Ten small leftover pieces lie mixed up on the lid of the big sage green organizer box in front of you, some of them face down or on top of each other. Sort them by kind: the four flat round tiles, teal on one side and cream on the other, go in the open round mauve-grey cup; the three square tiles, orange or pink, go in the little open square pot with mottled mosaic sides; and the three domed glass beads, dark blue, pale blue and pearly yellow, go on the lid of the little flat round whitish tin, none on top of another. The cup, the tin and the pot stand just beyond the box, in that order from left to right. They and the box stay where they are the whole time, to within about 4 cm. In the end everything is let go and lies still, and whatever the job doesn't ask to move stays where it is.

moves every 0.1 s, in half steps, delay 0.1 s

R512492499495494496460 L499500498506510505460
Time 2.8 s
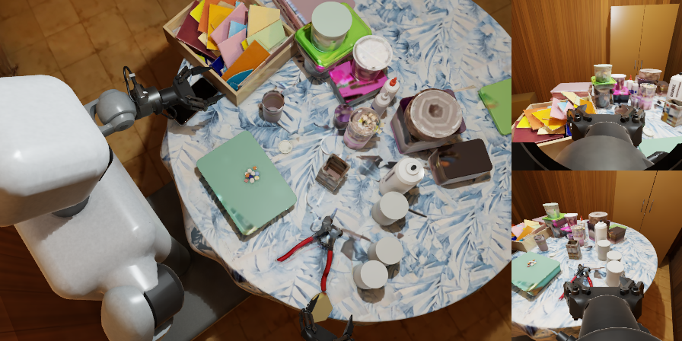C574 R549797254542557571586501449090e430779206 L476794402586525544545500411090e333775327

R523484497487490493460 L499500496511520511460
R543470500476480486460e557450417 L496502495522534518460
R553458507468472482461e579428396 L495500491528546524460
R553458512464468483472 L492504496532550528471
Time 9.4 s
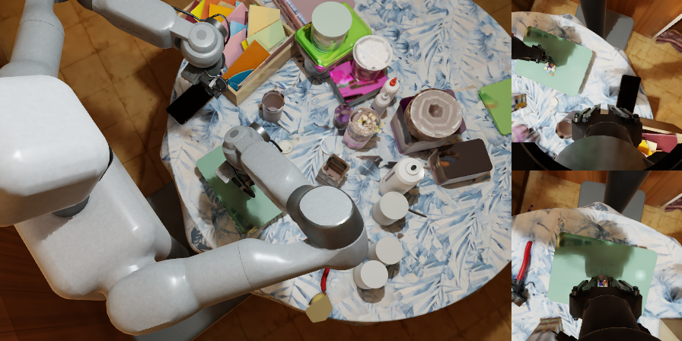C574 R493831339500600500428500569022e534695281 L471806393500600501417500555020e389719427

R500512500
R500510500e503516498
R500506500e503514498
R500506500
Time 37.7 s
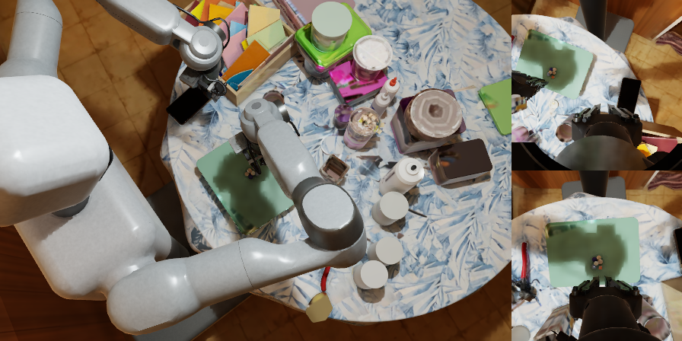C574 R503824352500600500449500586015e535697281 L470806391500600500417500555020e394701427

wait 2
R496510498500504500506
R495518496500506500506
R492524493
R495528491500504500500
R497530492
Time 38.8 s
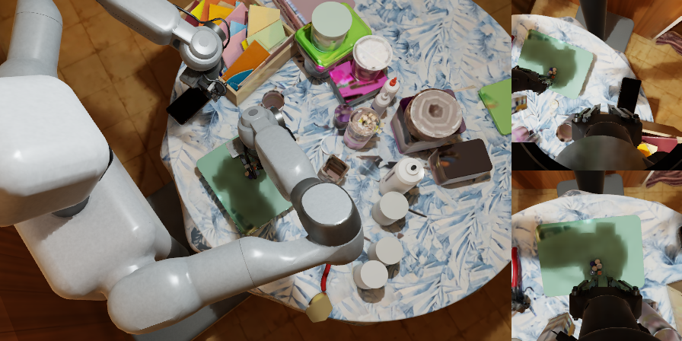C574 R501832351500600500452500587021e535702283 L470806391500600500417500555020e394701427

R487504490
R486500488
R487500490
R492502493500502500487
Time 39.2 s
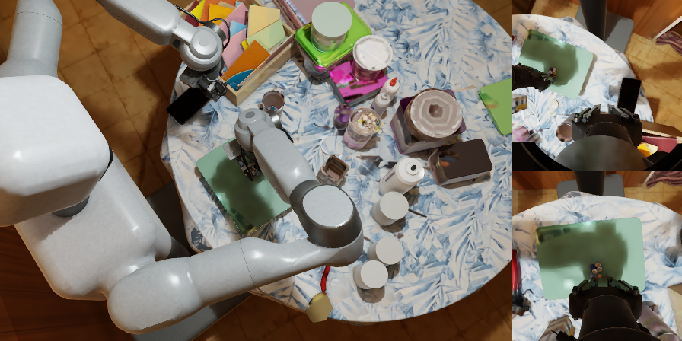C574 R499833350500600500452500588021e535703282 L470806391500600500417500555020e394701427

R496504495500502500487
R499502496498500501491
hold
R502490499
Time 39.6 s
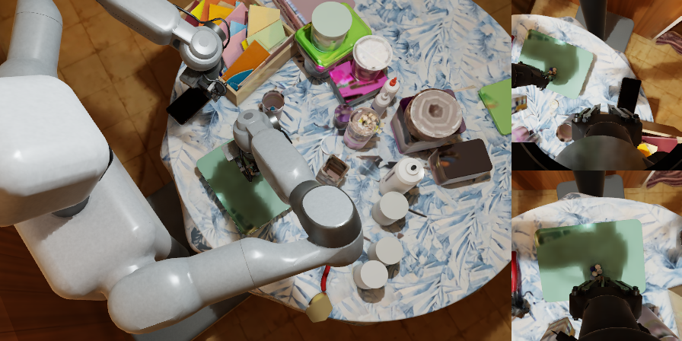C574 R499833349500600500452500588008e535703282 L470806391500600500417500555020e394701427

R500478497e505498486
R510456500e506484475
R520440500
R526448500
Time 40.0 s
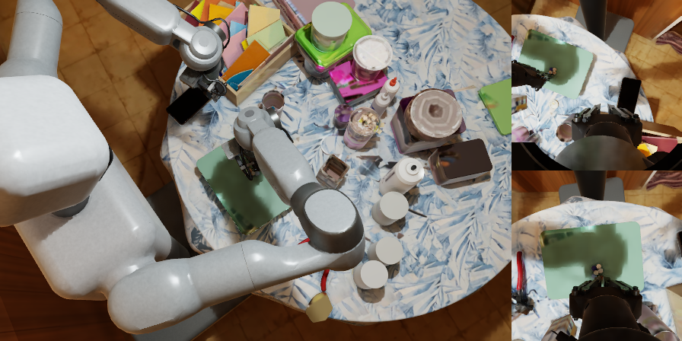C574 R499828349500600499452501588008e536702280 L470806391500600500417500555020e394701427

R524464502
R514482499
R506492501
hold
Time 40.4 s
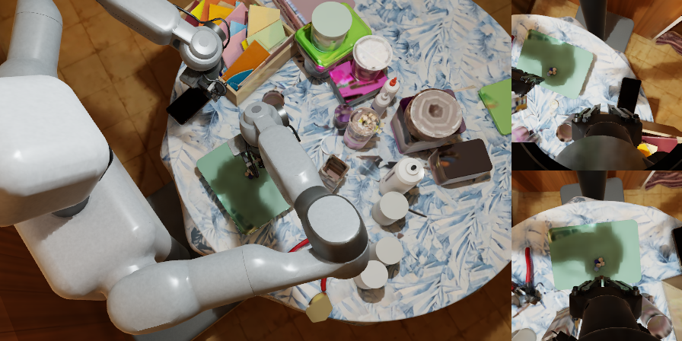C574 R503822349500600500452500588008e536698277 L470806391500600500417500555020e394701427

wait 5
R522492498500514500500
R542486495500528500500
R585478495502550499500 L514500479500510500500
R609476494502566499500 L528500461500522500500
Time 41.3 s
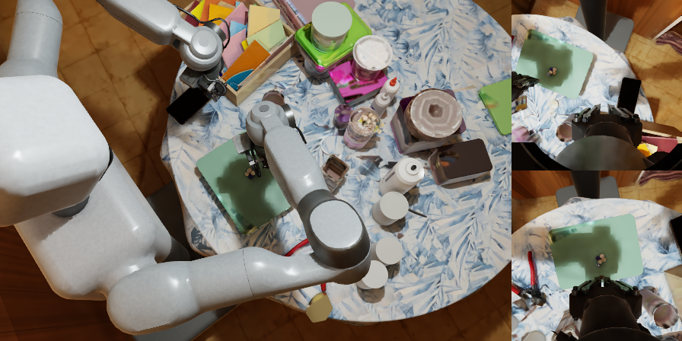C574 R510820348499600499470500595008e537698272 L471806390500600501418499557020e398700426

R626478493502572499500 L552504424500538500500
R625482492500572500500 L568510402500548500500
R625488492500572500500 L575518388500554500500
R625494492502572499500 L575526394500552500500
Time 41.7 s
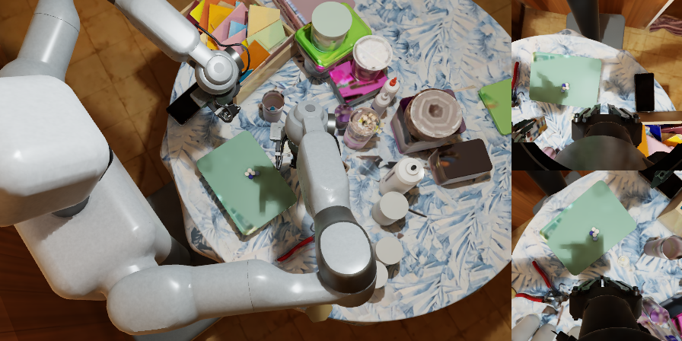C574 R534815347500600500521500598008e539699264 L483807372500600501441499581020e417701422

R615500489500568500500 L572542396498550501500
R605502489500562500500 L570554400498550501500
R572504492500542500500 L559564413498548501500
R542506495500524500500 L552568424498544501500e574566448
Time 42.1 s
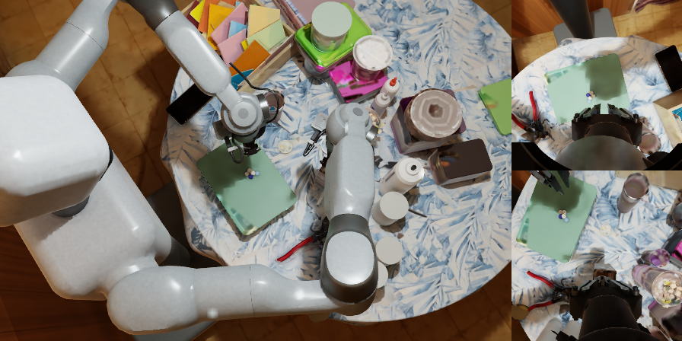C574 R554815345500600500558500581008e539701262 L497816351501600500475500597020e438707412

R516506498500510500500 L533552454501528502500e544556466
R504504499 L518534471498514501500
L508514491
L502506499
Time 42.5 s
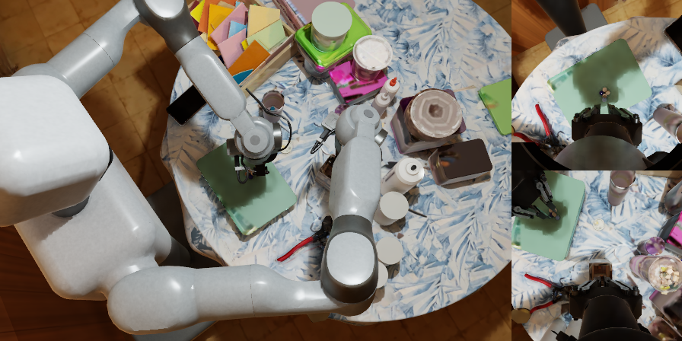C574 R556815345500600500562500579008e539702262 L502824344501600501490499599020e447714406

hold
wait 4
R497526500 L494520502500502500500
R497552500498500501500 L490538503500506500500
R496574495 L487542503501506502500
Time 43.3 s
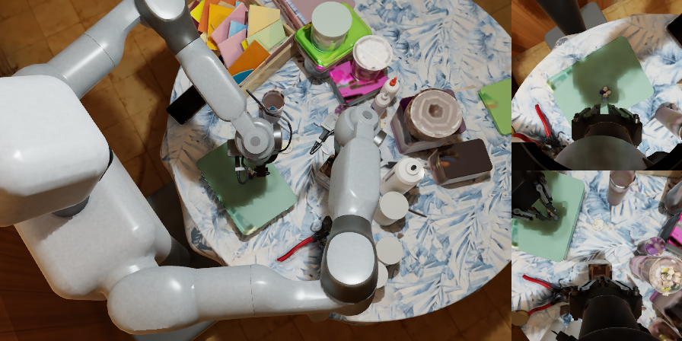C574 R556818345500600501562499579008e539704262 L502826344501600500491500600020e447715406

R499582496 L492534503
R498574494 L498520501
R498562494 L498514501
R500536497497498500508 L492506499
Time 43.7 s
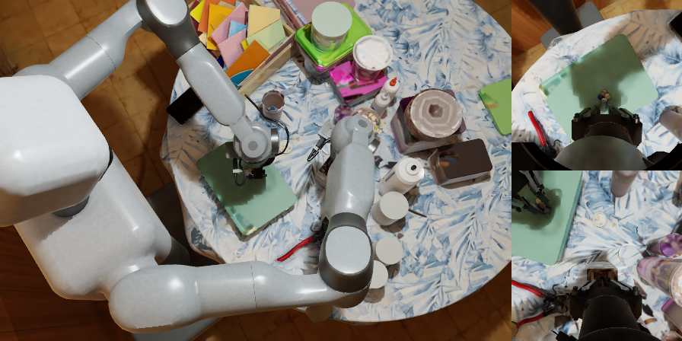C574 R556832345499600500562500578008e539711265 L501832345501600501493499600020e446719406

R500518497497498500508 L483504498
R502502499499500498506 L482500499
R502496499 L484500499
R502476499 L490502500500502500488
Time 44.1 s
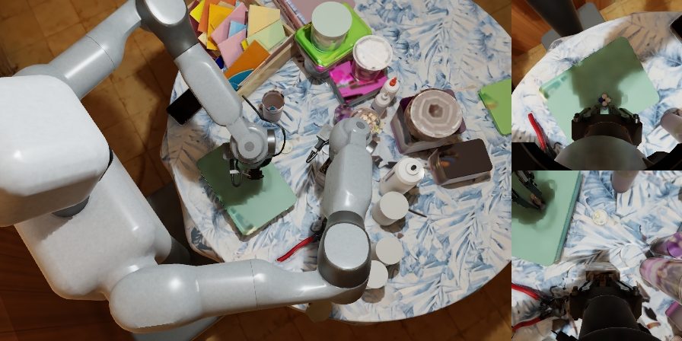C574 R556835345500600499562501579015e539713267 L498832344501600501493499600020e446719407

R502458499 L496504501500502500488
R506434501 L497502502500500500492
R506420501
R505420504 L498490501
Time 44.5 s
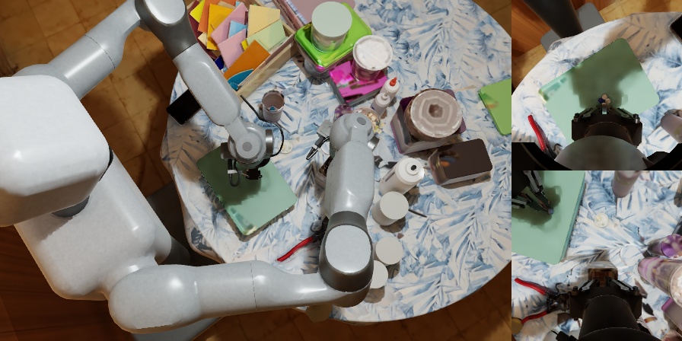C574 R555825344499600498561502579015e539707265 L498832345501600501493500600012e445719407

R505428504e499450488 L497480500
R504458502e498464497 L502456509500500500505
R507482499 L506440518
L512448521
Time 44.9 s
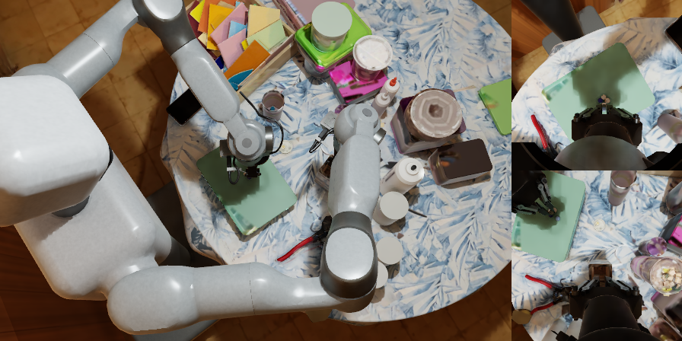C574 R556816345500600499562501578015e539701263 L497825346500600500493500600012e444715408

L509466518
L503486510
L501494504
hold
